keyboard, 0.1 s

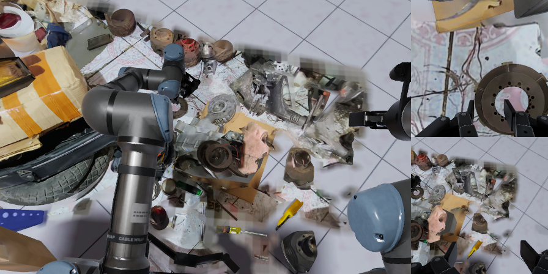R 366 614 332, 6 90 44, 100 -3 -7, 87. L -105 1253 794, 0 100 0, -57 0 -83, 45. Camera 1280, 1 90 43, 100 -1 0

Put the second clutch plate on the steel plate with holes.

L> r4 x1
